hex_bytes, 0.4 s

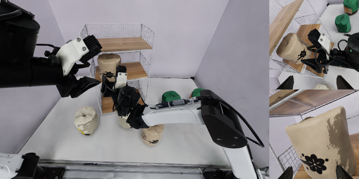R -109 293 420, -41 -20 89, 82 35 45, 64. L -128 177 275, 49 49 72, 54 49 -69, 65. Camera 590, 1 66 76, 100 -2 0

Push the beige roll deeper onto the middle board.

81080D96B73982D5B152080C7F27FD8017FE7F54E3
